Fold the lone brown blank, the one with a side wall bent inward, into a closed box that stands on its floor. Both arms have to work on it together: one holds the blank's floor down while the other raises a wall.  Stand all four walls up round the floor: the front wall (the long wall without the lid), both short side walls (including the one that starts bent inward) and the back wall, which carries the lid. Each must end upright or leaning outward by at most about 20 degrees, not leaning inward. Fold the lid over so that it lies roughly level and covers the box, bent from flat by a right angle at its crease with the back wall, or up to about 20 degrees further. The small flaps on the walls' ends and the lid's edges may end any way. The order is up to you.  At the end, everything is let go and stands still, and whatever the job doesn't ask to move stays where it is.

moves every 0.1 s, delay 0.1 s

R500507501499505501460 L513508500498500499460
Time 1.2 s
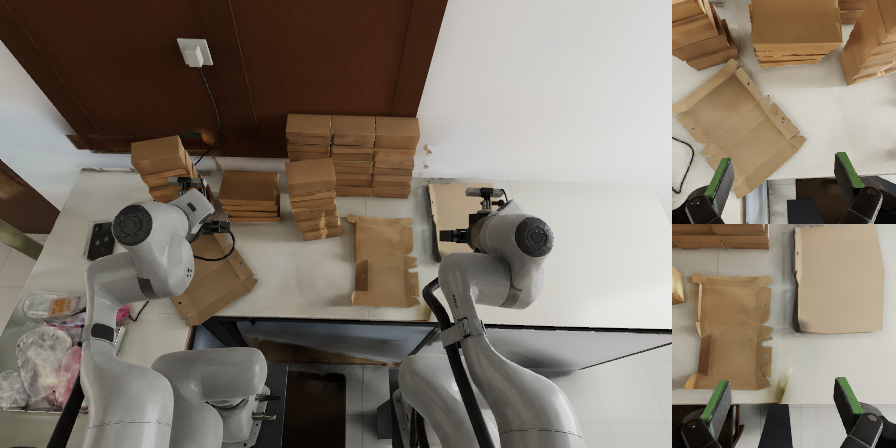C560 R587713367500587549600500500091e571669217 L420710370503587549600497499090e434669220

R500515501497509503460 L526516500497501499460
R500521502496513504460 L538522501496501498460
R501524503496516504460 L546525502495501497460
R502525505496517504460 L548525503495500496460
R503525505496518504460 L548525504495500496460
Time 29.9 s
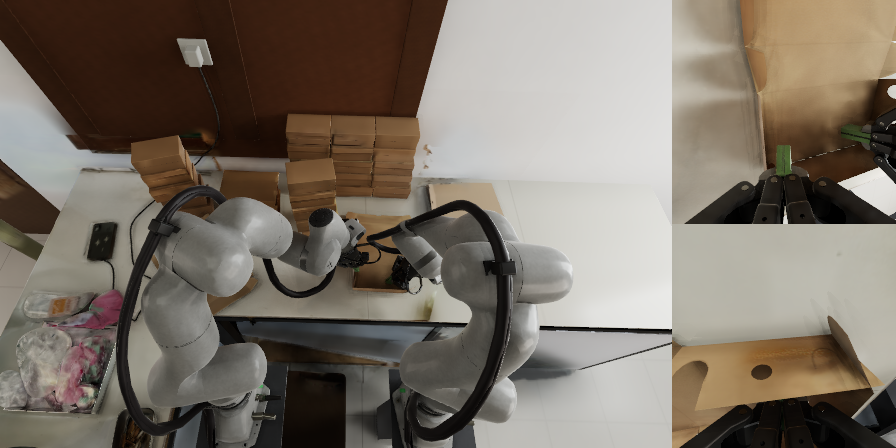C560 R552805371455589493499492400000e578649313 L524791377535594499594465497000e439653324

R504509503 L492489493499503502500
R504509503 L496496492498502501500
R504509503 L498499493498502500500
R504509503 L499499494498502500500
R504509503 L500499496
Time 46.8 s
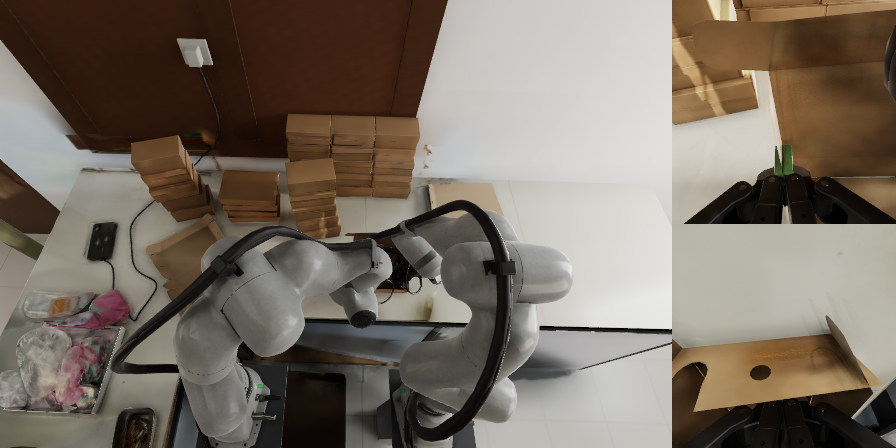C560 R552805371455589493499492400000e578649313 L520786389498557582600502501003e466652304

R505509503 L502502505
R505509503 L502502505
R505509503 L502502505
R505509503 L502502505
R505509503 L502501505
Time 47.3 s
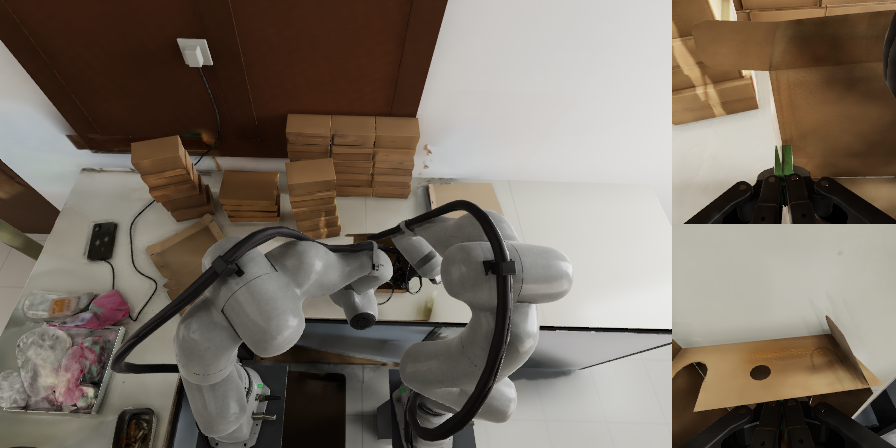C560 R552805371455589493499492400000e578649313 L520786388498556583600502501003e466652304

R505509503 L502501505
R505509503 L502501505
R505509503 L502501505
R505509503 L502501505
R505509503 L502501503
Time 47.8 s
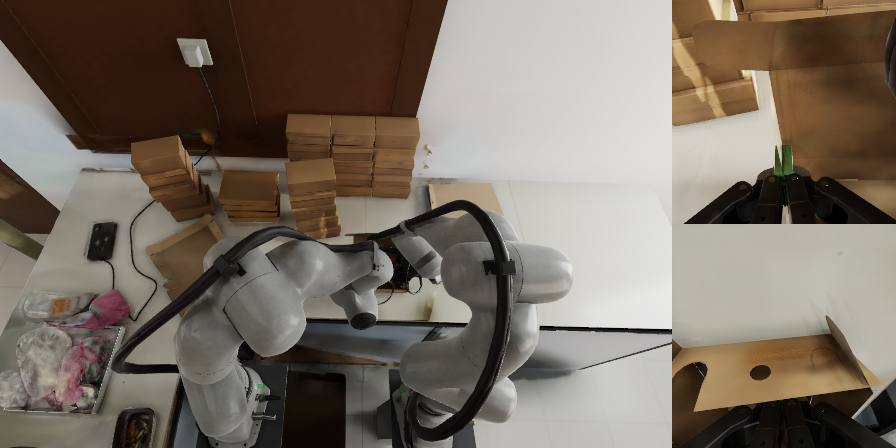C560 R552805371455589493499492400000e578649313 L520786389498555583600502502003e467652304

R505509503 L501500501
R505509503
R505509503
R505509503
R505509503
R505509503
R505509503
R505509503
R505509503
R505509503
R505509503 L501499496503500500497
R505509503 L501499493507500500497
R505509503 L501499492510500500497
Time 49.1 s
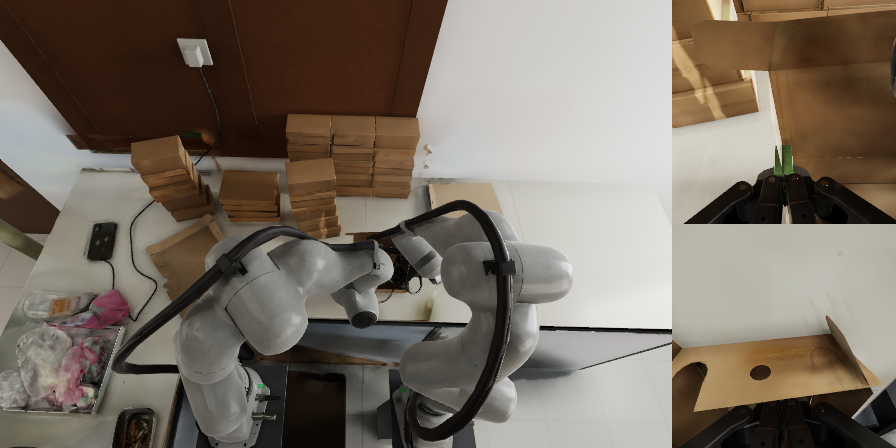C560 R552805371455589493499492400000e578649313 L520787390497555584600502502003e468653304

R505509503 L501499490511500499497
R505509503 L501499491510500498497
R505509503 L501499491509500498497
R505509503 L501499493506500498497
R505509503 L501499494504500498497
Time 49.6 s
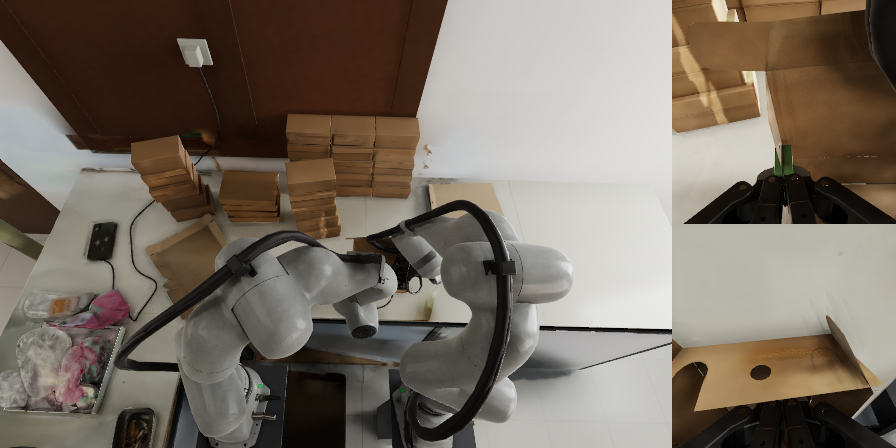C560 R552805371455589493499492400000e578649313 L520787388497546589600503502003e470654304

R505509503 L501499495502500498497
R505509503 L501499496
R505509503 L501499496
R505509503 L501499496
R505509503 L501499496
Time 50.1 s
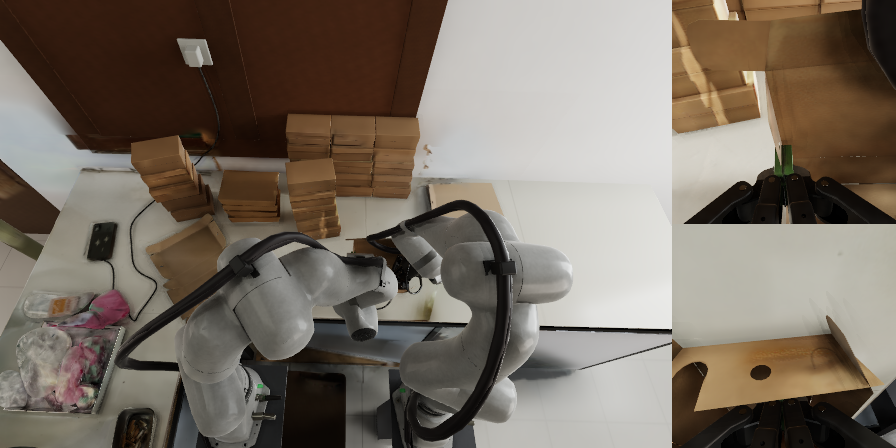C560 R552805371455589493499492400000e578649313 L520787388497544590600503502003e471654303

R505509503 L501499497
R505509503 L501499498
R505509503
R504509503
R504509503
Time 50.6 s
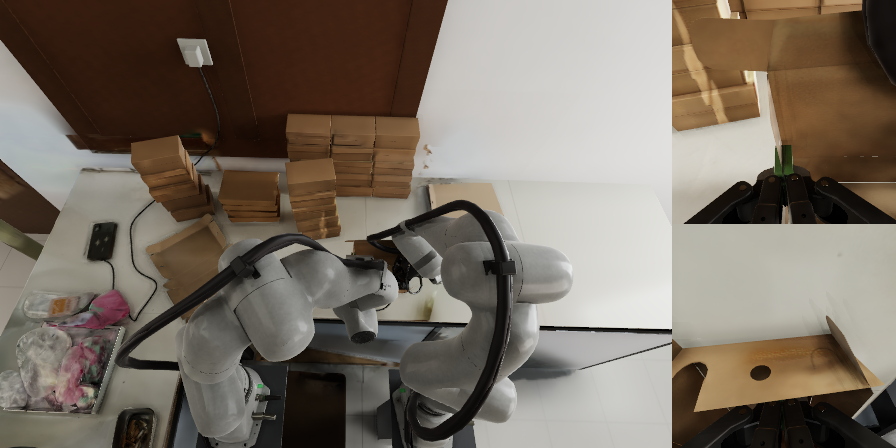C560 R552805371455589493499492400000e578649313 L520787387497543590600502502003e471654303

R504509503
R502503502 L500499500500500500523
R500496501 L500499500500500500523
R500486500 L500494486500500500521
R500476500 L496488476500499500510
R501463495 L493482471499498500500
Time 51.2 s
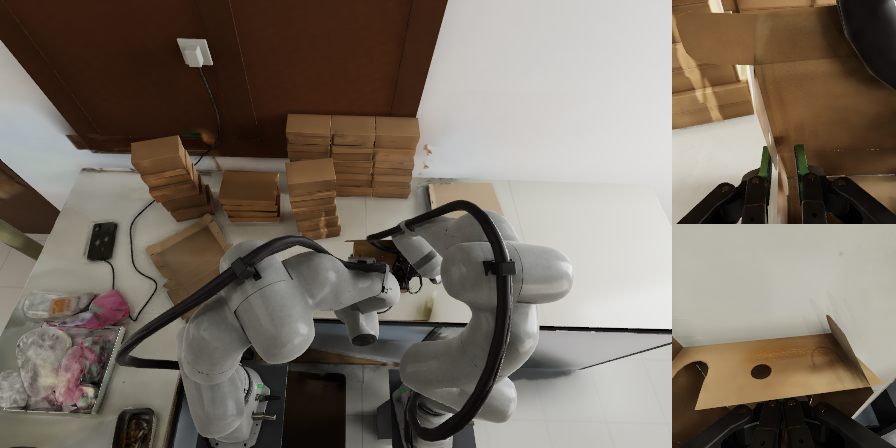C560 R552805371455589494499492400000e577649312 L523787385500544590600501500025e471654302

R501452488 L490475471498497500500
R502446482 L488471474497496501500
R519443476501501497500 L493456486492497502500
R536442473503501495500 L498444496486498503500
R547450473503502495500 L501441503483499503500
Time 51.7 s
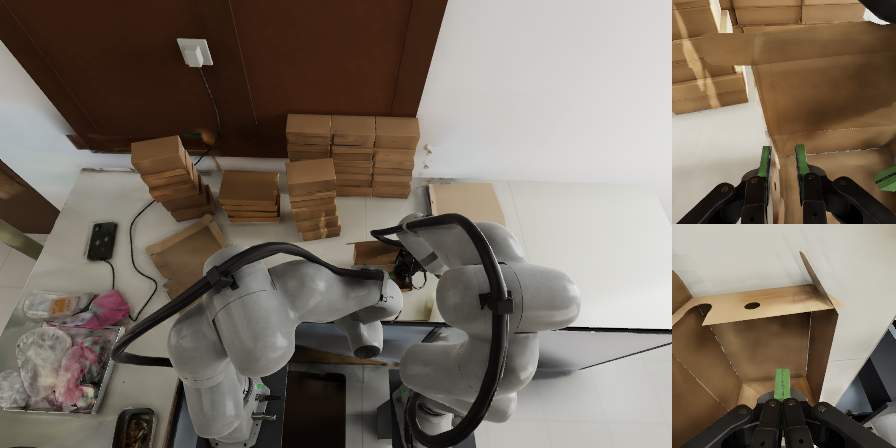C560 R553791370454589495500494400000e572644298 L526779374502548588600499499026e464649296

R551458475503503495500 L501442508483499502500
R549466477503503496500 L501448510484499502500
R536477481502502497500 L498464509488499502500
R534479482502501497500 L501471510488500503500
R536479483503500497500 L503474511488500503500
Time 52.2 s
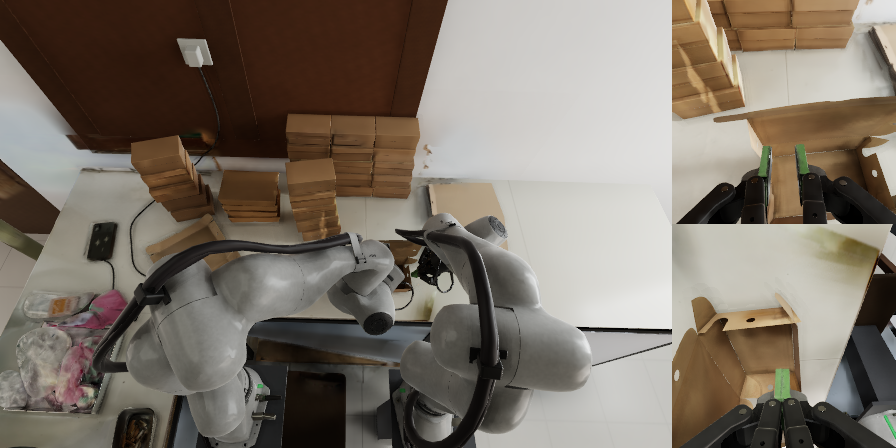C560 R570778365458591501497499400000e567641279 L530760374503563578600498498025e446643290

R541477483503500497500 L507471514486500503500
R534480485502500497500 L505475515489500502500
R535479484502500497540 L505483523492500502500
R534479484503500497540 L503493529495499502500
R535478485503500498540 L503501532496499503500
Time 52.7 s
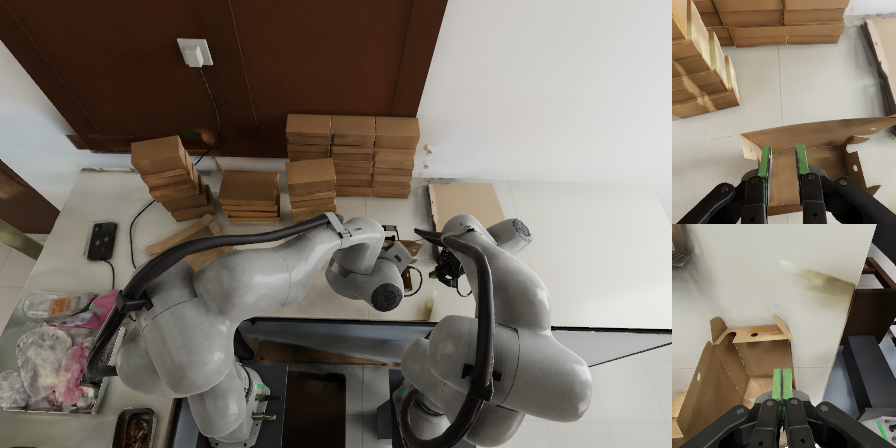C560 R583771363461592505497504400008e565642273 L534750377504571570600497497025e442642289

R533479486502500498540 L504505532496499503500
R523484489501500498540 L504507526496499503500
R513489492500500499540 L504508525497499503500
R505493494499500499540 L504508525497499503500
R503495494499499499540 L504507526497499503500
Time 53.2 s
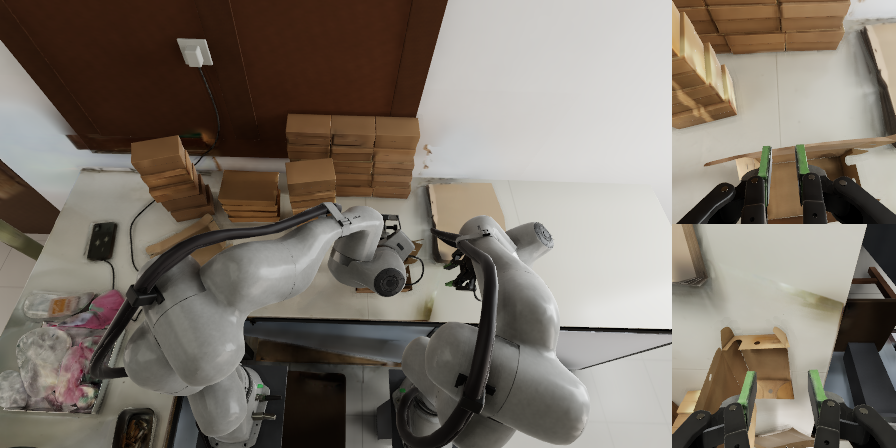C560 R592766360462592508497508400055e563642268 L536750384504572569600498497025e445643292

R503496494499499499532 L503507526497498502500
R503496495499500499522 L502507524498498502500
R503496496499500500513 L501507523498499502500
R502497497 L501506521498499503500
R501498498 L501505522498499503500
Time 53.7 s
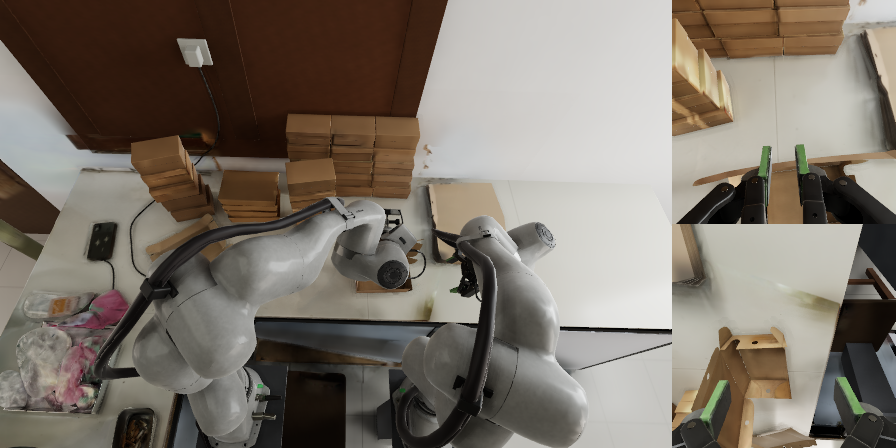C560 R592766359462592508497507400091e562642268 L538751388504572569600498497025e448644294

L501505521498499502500
L499505518498499502500
L498505515497499502500
L497505513498499503500
L497504512498499502500
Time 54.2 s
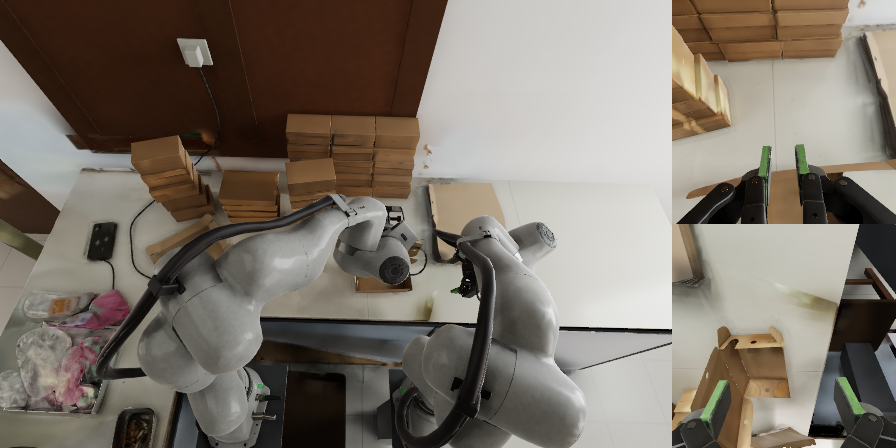C560 R593765358462592507498507400091e562643267 L539751391504572569600498497025e450644295

L496504512498499502500
L497504510498499502500
L498503507
L500502503
hold
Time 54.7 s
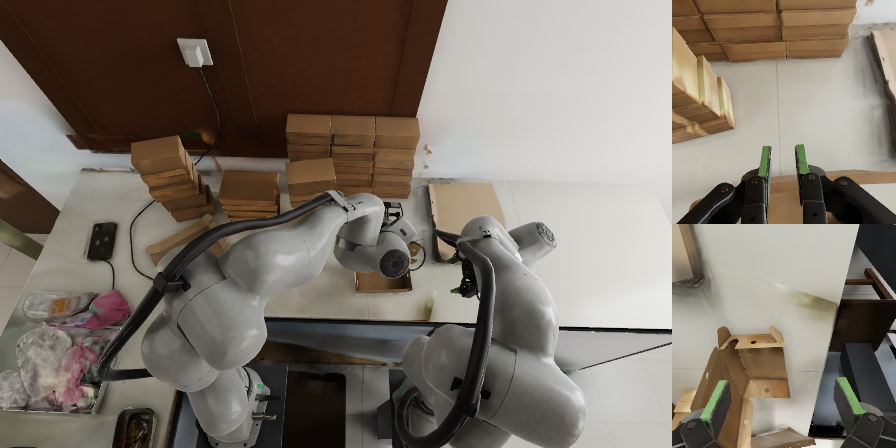C560 R593765358463592507498507400091e562643267 L538752394502574568600500498025e451645297

hold
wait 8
L500514498500497500500
L502529497500495500500
L502532497500494500500
L502534497501495500500
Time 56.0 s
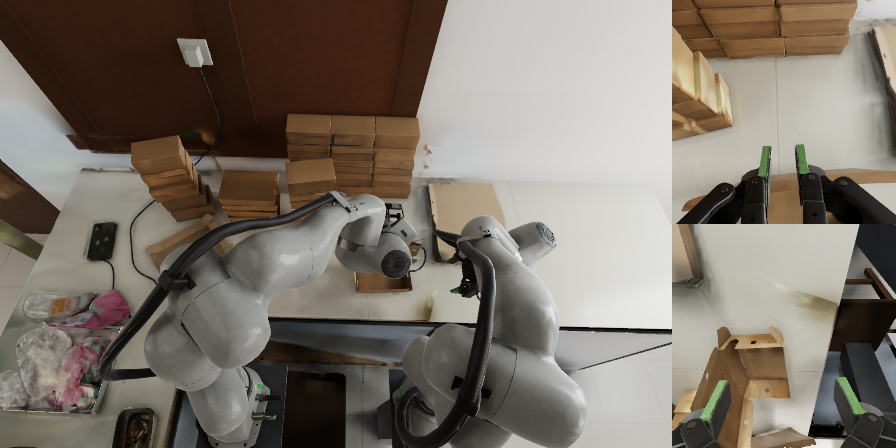C560 R593765359462592507497507400091e562642268 L538755393501574567600500499025e453646298

L502531500502496500500
L503522497502498500500
L503516493
L503514484501499500500
L503514477500499500500
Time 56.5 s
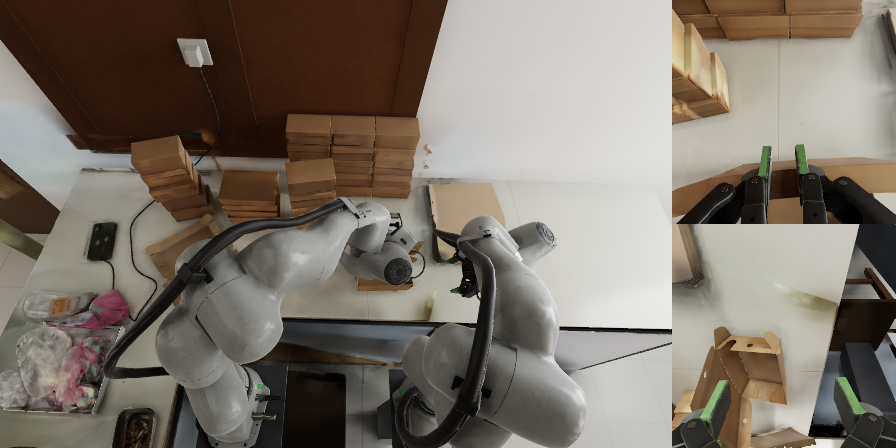C560 R593765359462592507497507400091e562642268 L538764390499576565600500502025e458647300

L501517469498499500500
L499519465
L496521465497498500500
L494521465496497500500
L493525467491497500500
